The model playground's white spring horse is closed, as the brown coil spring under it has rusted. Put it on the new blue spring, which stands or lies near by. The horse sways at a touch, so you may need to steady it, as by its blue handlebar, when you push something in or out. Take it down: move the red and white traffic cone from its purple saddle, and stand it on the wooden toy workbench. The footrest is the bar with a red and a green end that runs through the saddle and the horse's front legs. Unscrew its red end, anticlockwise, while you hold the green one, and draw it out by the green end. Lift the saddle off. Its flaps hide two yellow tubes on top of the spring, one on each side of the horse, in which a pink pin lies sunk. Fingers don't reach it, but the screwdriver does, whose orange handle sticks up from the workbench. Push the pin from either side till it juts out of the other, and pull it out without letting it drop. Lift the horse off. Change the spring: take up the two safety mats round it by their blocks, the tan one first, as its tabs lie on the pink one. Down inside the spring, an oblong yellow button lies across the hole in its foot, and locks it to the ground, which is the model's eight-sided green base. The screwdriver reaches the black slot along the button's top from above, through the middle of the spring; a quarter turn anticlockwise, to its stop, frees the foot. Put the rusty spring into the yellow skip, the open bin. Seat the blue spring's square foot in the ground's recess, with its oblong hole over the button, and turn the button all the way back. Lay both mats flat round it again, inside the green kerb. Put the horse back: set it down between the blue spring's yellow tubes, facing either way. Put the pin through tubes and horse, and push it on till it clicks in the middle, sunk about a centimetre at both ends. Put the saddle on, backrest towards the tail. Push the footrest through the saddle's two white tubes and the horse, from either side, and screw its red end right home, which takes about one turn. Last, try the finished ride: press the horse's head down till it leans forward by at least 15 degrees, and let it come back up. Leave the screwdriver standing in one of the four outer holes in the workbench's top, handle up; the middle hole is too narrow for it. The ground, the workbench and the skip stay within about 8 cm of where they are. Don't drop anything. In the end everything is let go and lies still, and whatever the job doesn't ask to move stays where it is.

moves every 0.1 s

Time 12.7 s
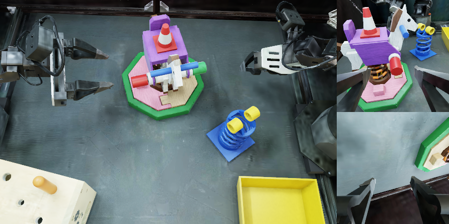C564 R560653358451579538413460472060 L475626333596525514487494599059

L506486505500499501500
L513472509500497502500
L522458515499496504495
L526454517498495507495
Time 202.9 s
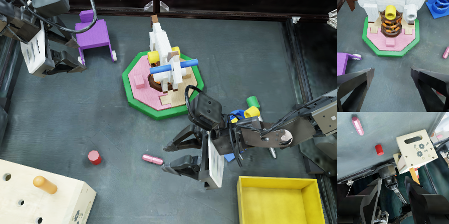C564 R501634289414551491489467406038 L460623338562576516470504595049

R485422494482494511500
R486422496483493510500
R488421502484493507506
R490422507485493504506
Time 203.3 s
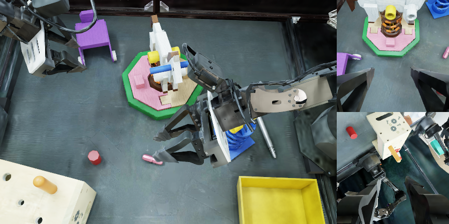C564 R497611286412540475500446416041 L460623338562576516470504595049

R494427519488495498506
R498434528492497493500
R502449536497501489500
R505462540499504486500
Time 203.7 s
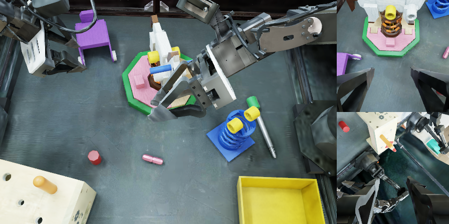C564 R496591294417543466497434425046 L460623338562576516470504595049

R506473534500504489500
R505482535500507488500
R505487539500509486500
R503490531501508489500
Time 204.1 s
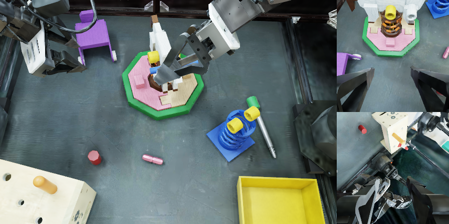C564 R499586305423557471480435427046 L460623338562576516470504595049

R503494533501509489500
R503498536500511486505
R504502541500513484505
R504506544500515483500
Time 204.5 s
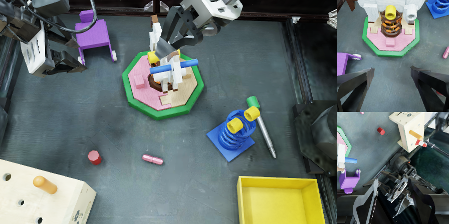C564 R501587317432571479459441431050 L460623338562576516470504595049

R503510541500515483500
R503513539500514483500
R502517538500514483500
R502520537500514483500
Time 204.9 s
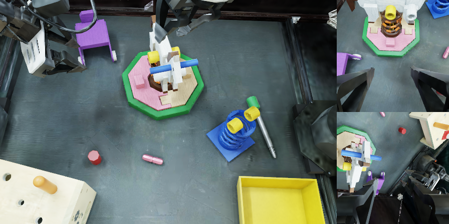C564 R503594331450586490433454442050 L460623338562576516470504595049

R501522535500514483500
R500525534500514483500
R500515524501509489500
R499516523501509490500
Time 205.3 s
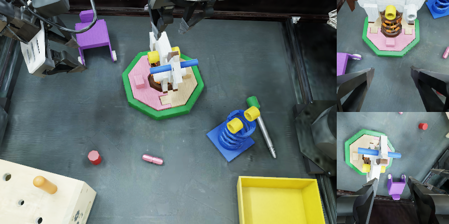C564 R504604340467594495418468452050 L460623338562576516470504595049

R499520525500510488500
R499517522500509490500
R499516522501509491500
R498516520501508491500
